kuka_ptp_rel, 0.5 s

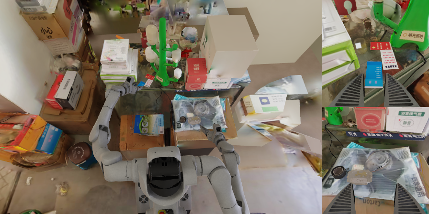R joints -105 -18 33 -147 31 -47 9, 364 -360 10, 76 7 -64, 9 -100 -1, 97. L joints 9 33 32 -78 -31 53 -22, 747 157 36, 60 -39 -70, -54 -84 1, 49. Camera -139 20 1303, 47 -3 -88, -6 -100 -1

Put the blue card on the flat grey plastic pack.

R: GRIP(98.2)
L: PTP_REL {A1 -0.42, A2 -2.69, A3 0.35, A4 3.28, A5 0.77, A6 -1.21, A7 2.02}
L: GRIP(51.3)
